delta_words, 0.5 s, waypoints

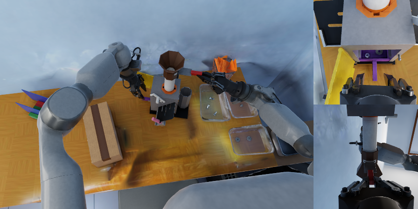R 165 686 469, -91 -37 16, -18 0 -98, 14. L -62 916 508, 33 94 -6, -17 0 -99, 48. Camera 990, 0 90 44, 100 0 0

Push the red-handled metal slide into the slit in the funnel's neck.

R left 14 away 1 tipaway 0 close 14 L right 0 tipaway 0 open 1
